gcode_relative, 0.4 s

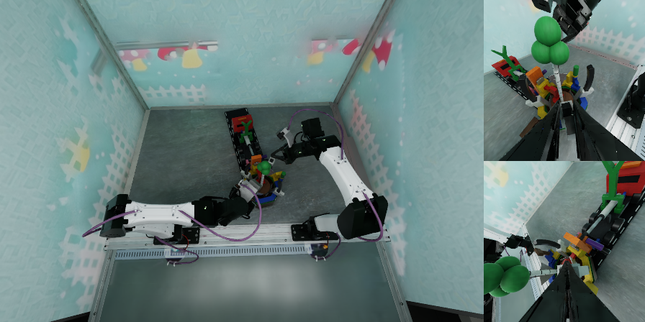R 271 -125 225, 17 77 -61, 69 -53 -48, 0. L 132 -40 215, 67 -62 -40, -69 -72 -4, 18. Camera -148 6 953, 48 0 -88, -2 -100 -1

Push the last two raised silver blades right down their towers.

T1 G91 G1 X6.4 Y-2.9 Z-25.6 A-2.0 B2.0 C1.5 S0.0
T2 G91 G1 X-1.8 Y3.1 Z-19.0 A-1.2 B-0.5 C0.7 S19.4
